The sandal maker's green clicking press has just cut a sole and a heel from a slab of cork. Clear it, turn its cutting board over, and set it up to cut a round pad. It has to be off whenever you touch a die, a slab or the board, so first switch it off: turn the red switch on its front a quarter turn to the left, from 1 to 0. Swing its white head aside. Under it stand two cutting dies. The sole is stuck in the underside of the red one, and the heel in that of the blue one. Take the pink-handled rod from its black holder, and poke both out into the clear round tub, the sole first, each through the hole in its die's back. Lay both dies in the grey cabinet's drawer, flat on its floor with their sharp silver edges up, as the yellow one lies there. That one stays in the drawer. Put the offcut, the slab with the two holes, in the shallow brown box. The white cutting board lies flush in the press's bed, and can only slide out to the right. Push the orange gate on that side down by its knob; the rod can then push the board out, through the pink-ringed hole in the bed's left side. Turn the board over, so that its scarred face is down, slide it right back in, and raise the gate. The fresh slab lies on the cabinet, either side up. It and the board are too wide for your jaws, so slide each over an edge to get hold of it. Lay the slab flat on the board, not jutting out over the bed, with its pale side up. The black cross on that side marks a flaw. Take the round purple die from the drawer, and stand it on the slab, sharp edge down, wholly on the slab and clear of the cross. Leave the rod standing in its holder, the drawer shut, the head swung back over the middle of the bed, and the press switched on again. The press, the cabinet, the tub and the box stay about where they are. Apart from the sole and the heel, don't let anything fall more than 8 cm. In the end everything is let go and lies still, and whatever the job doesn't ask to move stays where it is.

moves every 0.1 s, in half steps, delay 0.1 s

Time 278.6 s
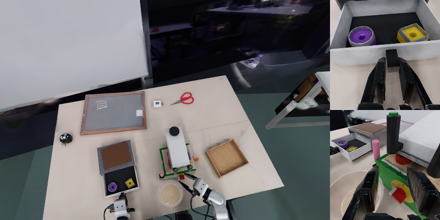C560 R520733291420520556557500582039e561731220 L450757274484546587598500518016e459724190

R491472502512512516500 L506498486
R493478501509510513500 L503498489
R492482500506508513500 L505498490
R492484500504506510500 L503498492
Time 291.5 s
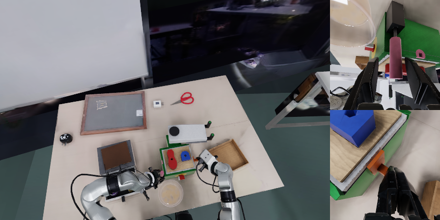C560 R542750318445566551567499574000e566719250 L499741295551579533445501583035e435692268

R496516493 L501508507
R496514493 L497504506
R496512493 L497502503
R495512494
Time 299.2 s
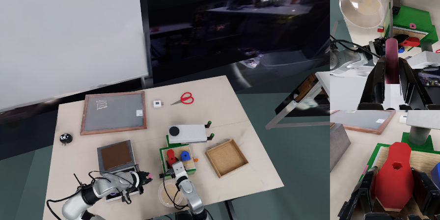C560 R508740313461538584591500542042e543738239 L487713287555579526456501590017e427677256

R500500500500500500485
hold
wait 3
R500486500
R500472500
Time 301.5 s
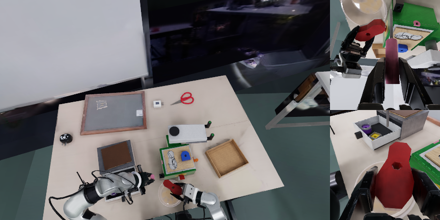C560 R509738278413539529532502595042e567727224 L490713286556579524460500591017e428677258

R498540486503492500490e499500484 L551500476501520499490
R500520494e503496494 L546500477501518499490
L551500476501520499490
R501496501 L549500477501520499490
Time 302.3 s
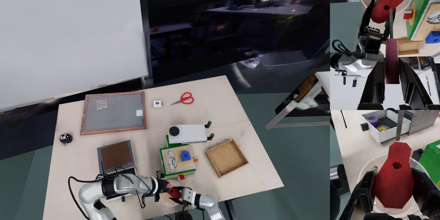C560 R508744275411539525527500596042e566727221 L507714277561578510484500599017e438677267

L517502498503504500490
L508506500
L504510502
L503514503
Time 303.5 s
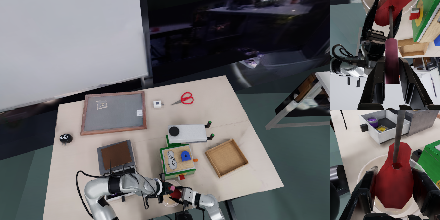C560 R508744275411538526528500596042e566727221 L510719276561578508487500599017e441680270

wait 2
L501502501
L503506503
L503512503
L503518500
L501514499
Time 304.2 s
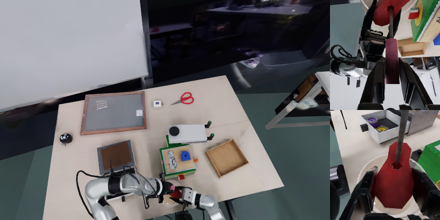C560 R508744275411538526528500596042e566727221 L510719277562578509487499599017e441681271

L501516499
L500516500
L500516500
L500516500
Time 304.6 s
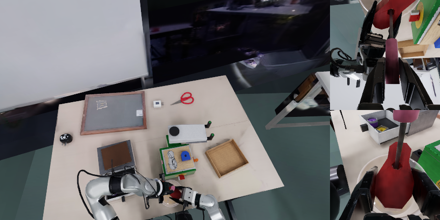C560 R508744275411538526528500596042e566727221 L511721276562578509487499599017e441682271

L499518499
L500518497
L501516499
L501518499
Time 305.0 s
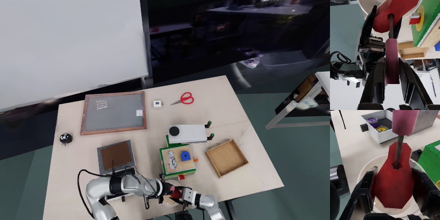C560 R508744275411538526528500596042e566727221 L510724276562578509487499599017e441684271

L500516500
L499518499
L499520499
L500518497
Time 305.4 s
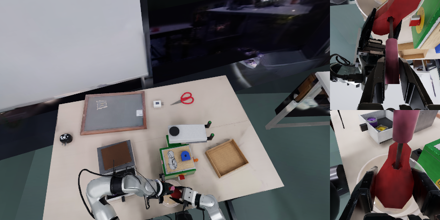C560 R509744275411538526528500596042e566727221 L510726277562578509487499599017e441686271

L500510497
L500506497
L500504497
L499504499
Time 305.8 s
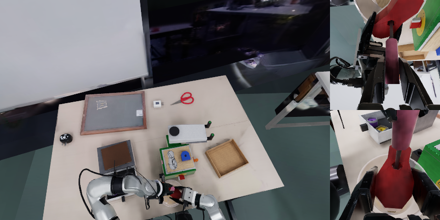C560 R508744275411538526528500596042e566727221 L511727277562578509487499599017e441687272

L499504499
hold
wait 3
L500472500
L500442500
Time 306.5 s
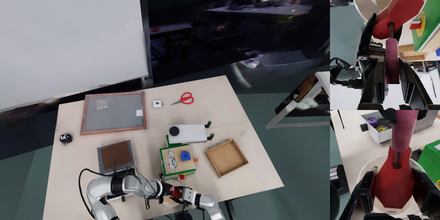C560 R508744275411538526528500596042e566727221 L510727277562578509487499599017e441686271

L497420500
L492418500
R508498500 L463444507497490497490
R517496501 L439468510493482495490
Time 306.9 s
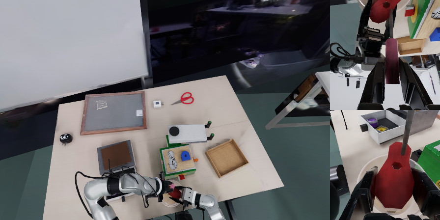C560 R508744275411538526528500596042e566727221 L509715278561578511486497599017e440678269

R523494501 L423484513496478496490
R518496502 L453490502496490498490
R539496505500516500490 L482494498
R562496506499532501490 L499498496
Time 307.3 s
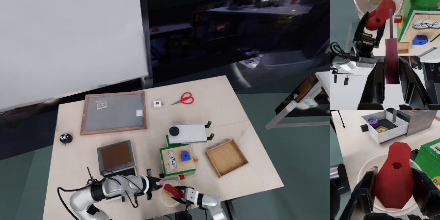C560 R511742275411538526528500596042e567725219 L498712280562577516475500597017e431678262

R575498508500542500490
R570492512504544499490
R567500512504546499490
R568506509503548500490
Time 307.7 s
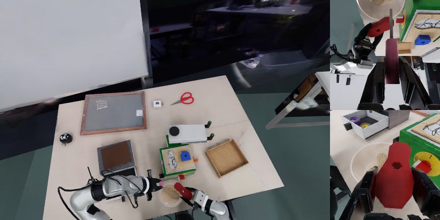C560 R523743276420538546550501586042e566723210 L498712279562577515476500597017e431678262

R551532508503534500490
R532550506503520497490
R521562502500512494490
R510558496499506496490
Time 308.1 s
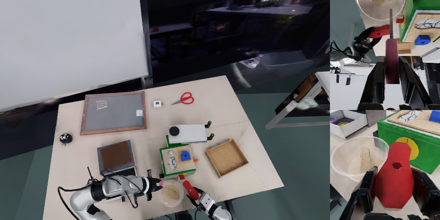C560 R531748278430536562566501575042e562724204 L498712279562577515476500597017e431678262

R504550496
R502542496
R500536494
R500530494
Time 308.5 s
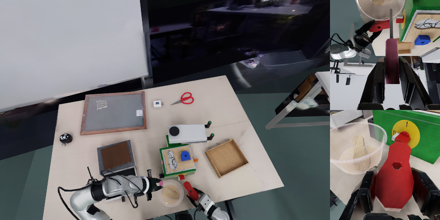C560 R532755278432536564568499573042e559726204 L498712279562577515476500597017e431678262

R500524494
R500522494
R499524496
R497524494
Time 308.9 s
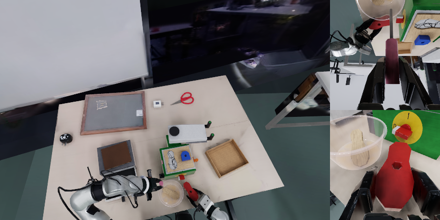C560 R532758278432536564568499573042e559727205 L498712279562577515476500597017e431678262

R497520494
R499514493
R500510494
R499508496
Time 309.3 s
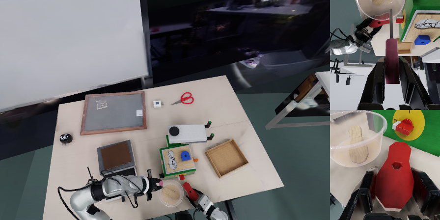C560 R532760278432537564568499573042e558728205 L498712279562577515476500597017e431678262

R499508496
R497508494497498500517
R499506496497498500517
R500504497497500500512
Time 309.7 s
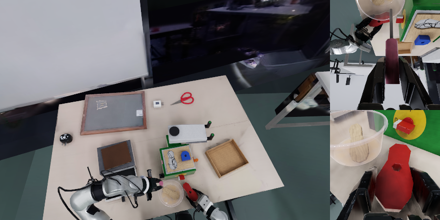C560 R532760277432537563568499574051e558728205 L498712279562577515476500597017e431678262

hold
hold
hold
hold
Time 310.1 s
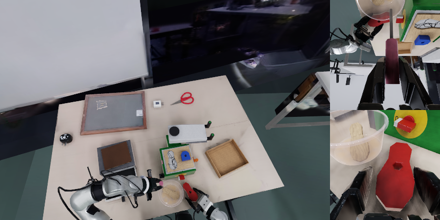C560 R532761277432537563568500574058e558728205 L498712279562577515476500597017e431678262

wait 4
R506470500
R514440501
R518412516501500501513
R518402532503502503513
R514402555503502503507
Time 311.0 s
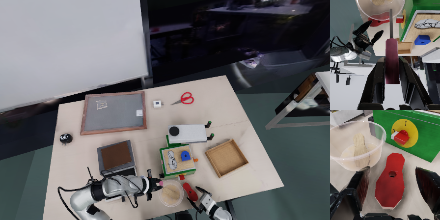C560 R534751278431539562567500575066e562724205 L498712279562577515476500597017e431678262

R512404567
R505426574500500503500
R499448574
R498468566496500504500
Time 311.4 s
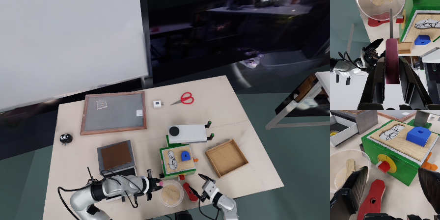C560 R534736290431537562566497575070e569722216 L498712279562577515476500597017e431678262

R492490566493498504500
R488500567494494503500
R484506566496494501500
R494508544
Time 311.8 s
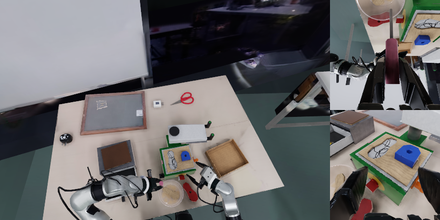C560 R531732302428537558563500578070e571722231 L498712279562577515476500597017e431678262

R495508537497498500500
R495504537
R494500541503498500500
R495500534
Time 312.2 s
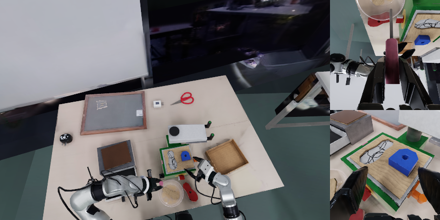C560 R529734308426538556561502579070e569722238 L498712279562577515476500597017e431678262

R497498530
R497494527503498500500
R497492524
R497492524
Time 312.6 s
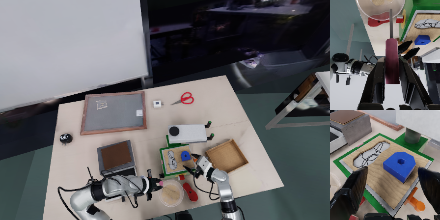C560 R528735312426539554560502580070e568722242 L498712279562577515476500597017e431678262

R496492522
R498490521
R501490516
R501488513
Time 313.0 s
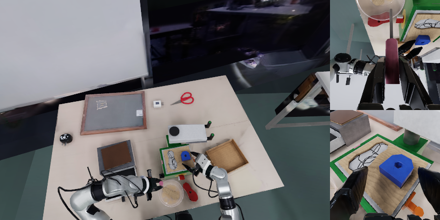C560 R527736314425539554559502581070e567722245 L498712279562577515476500597017e431678262

R501486510
R501486510
R501486510
R501486510
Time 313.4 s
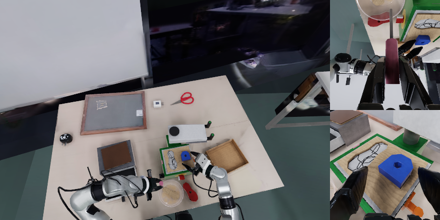C560 R527736315425539554559502581070e567722245 L498712279562577515476500597017e431678262

R501488507
R501492504
R503494503
R501496501
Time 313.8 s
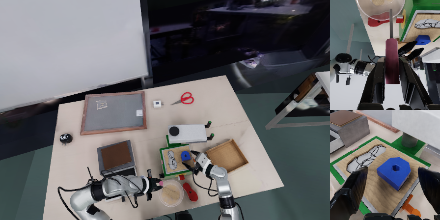C560 R527735315425538555559501580070e567722245 L498712279562577515476500597017e431678262

hold
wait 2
R493508507500498500500
R487514512
R484520512499496499500
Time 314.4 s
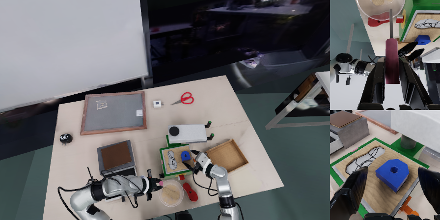C560 R527735316425537555559500580070e566722246 L498712279562577515476500597017e431678262

R485522508
R490516504
R491516502
R491518502
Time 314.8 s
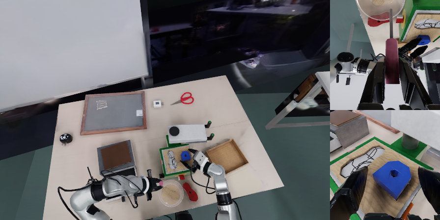C560 R525737318425537554558500581070e564723248 L498712279562577515476500597017e431678262

R490520504
R491518502
R494512503
R497506500
